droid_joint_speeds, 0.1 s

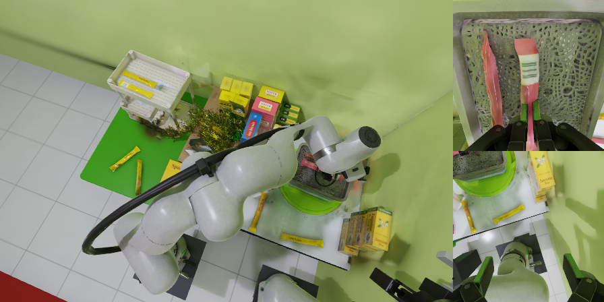R joints -14 -75 -10 -138 -9 79 -4, 149 -369 506, 25 -7 -97, -26 -96 0, 91. L joints -31 35 -18 -84 12 117 42, 501 -253 182, 1 1 -100, -100 4 -1, 10. Camera 107 26 1134, 33 12 -93, 34 -94 0

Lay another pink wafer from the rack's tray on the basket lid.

[0.00, 0.00, 0.00, 0.00, 0.00, 0.00, 0.00, 0.00, -0.01, 0.00, 0.02, 0.01, -0.01, -0.01, 0.01, 0.90]
